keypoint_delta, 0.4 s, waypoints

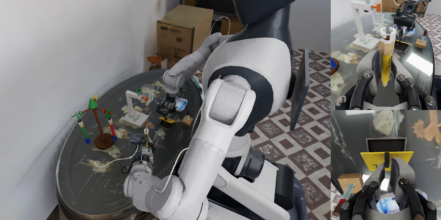R 8 881 869, -16 97 -21, -86 -2 52, 7. L -88 758 607, 5 4 100, 100 -4 -5, 15. Camera 958, 0 69 72, 100 0 0

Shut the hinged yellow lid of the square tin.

R473516452532508568544508560 L500501500485500501516499500
